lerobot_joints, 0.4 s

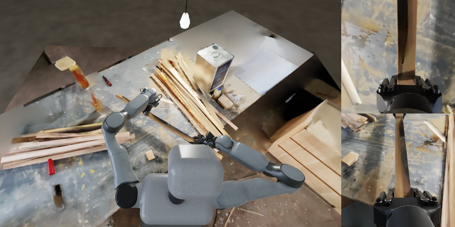R joints 24 9 -75 125 70 -33 -10, 414 -134 101, 36 54 -76, 83 -55 0, 43. L joints 141 68 -90 -58 -9 0 73, 646 216 105, 10 14 -98, -83 55 0, 43. Camera -86 39 1273, 53 -1 -85, 1 -100 2
{"right_j1.pos": 24.1, "right_j2.pos": 9.4, "right_j3.pos": -75.5, "right_j4.pos": 124.9, "right_j5.pos": 70.3, "right_j6.pos": -33.2, "right_j7.pos": -9.7, "right_grip.pos": 48, "left_j1.pos": 140.8, "left_j2.pos": 68.2, "left_j3.pos": -90.0, "left_j4.pos": -58.1, "left_j5.pos": -8.6, "left_j6.pos": -0.3, "left_j7.pos": 72.7, "left_grip.pos": 48}

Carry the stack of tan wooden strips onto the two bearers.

{"right_j1.pos": 30.9, "right_j2.pos": 10.2, "right_j3.pos": -80.3, "right_j4.pos": 123.6, "right_j5.pos": 68.7, "right_j6.pos": -33.2, "right_j7.pos": -14.9, "right_grip.pos": 0, "left_j1.pos": 137.0, "left_j2.pos": 65.2, "left_j3.pos": -86.1, "left_j4.pos": -64.0, "left_j5.pos": -12.0, "left_j6.pos": 4.0, "left_j7.pos": 71.7, "left_grip.pos": 0}
